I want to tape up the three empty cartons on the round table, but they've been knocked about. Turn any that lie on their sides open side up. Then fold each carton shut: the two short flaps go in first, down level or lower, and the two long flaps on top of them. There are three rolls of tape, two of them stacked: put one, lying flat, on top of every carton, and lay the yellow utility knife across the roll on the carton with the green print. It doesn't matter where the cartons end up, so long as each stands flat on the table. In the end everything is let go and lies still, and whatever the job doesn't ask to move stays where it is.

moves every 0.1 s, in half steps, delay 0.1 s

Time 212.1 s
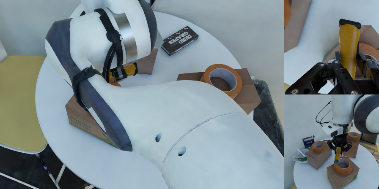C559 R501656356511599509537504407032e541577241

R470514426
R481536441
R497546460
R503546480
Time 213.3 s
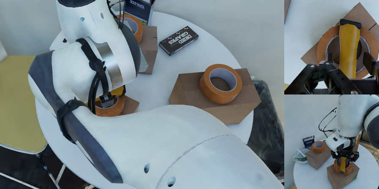C559 R495663345511599507536502407056e542575235

R505504496
R507500498
R507498498
R506498499
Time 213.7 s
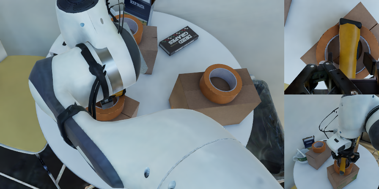C559 R495663345511599509537504407056e542575234

hold
hold
R499462502
R498424503
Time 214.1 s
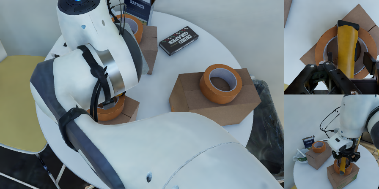C559 R496663345511599509537504407056e543574233

R499386502
R498366499
R500398497
R498440499494498501500
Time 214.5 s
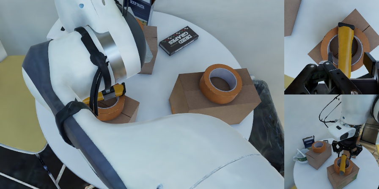C559 R496649345511599512536507407056e543574231

R498480499493498500500
R497500500491496499500
R496504499491496499500
R496502499491496499500
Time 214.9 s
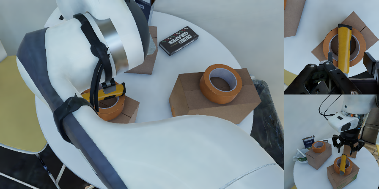C559 R496644345511599512536507407056e544574230

R493502502493496500500
R494500505494498501500
R494500505
R494500501
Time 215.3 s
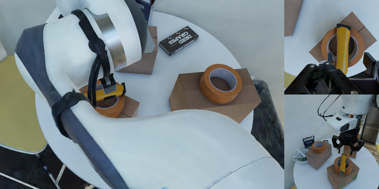C559 R496644345512599510537505407056e543574231

R496498499
R497498498
hold
hold
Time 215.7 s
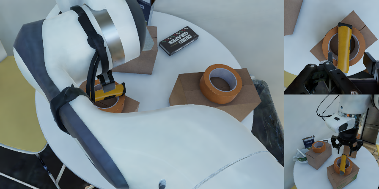C559 R496644345512599509537504407056e543574233

hold
hold
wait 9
R526474477500500500531
R552446456500500500531
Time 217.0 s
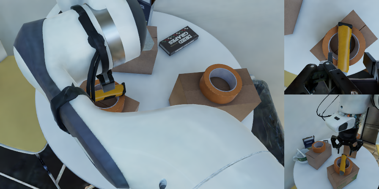C559 R496644345511599509537504407057e543574232

R572420439502500501529
R581406426502500501520
R559432439502500501512
R535464459
